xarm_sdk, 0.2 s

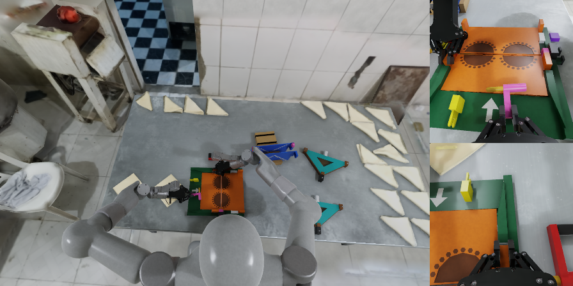R 503 41 27, 2 72 -69, 100 -3 0, 12. L 360 168 44, 9 -88 -48, -99 -10 1, 9. Camera 14 45 1227, 49 -1 -87, -1 -100 0
right.set_servo_cartesian([502.7, 41.4, 26.8, -179.6, -46.1, 87.8])
right.set_gripper_position(144)
left.set_servo_cartesian([359.9, 167.9, 44.3, 179.2, -61.6, -83.4])
left.set_gripper_position(111)

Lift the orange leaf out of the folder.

right.set_servo_cartesian([502.9, 41.5, 26.9, -179.6, -46.1, 87.8])
right.set_gripper_position(0)
left.set_servo_cartesian([361.4, 172.0, 26.8, 177.4, -62.4, -81.5])
left.set_gripper_position(0)
